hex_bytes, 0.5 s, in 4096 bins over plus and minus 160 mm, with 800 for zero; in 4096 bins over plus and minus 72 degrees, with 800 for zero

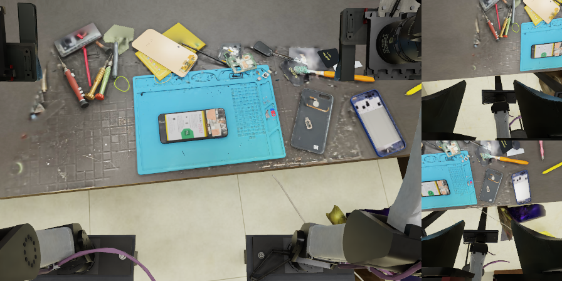R 277 556 287, -2 91 42, 100 0 4, 87. L -281 534 268, -3 88 47, 100 2 2, 87. Camera 852, 4 96 29, 100 -5 0

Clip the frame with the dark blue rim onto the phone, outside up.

7D3BF5E398176786E3000800800800800800800000
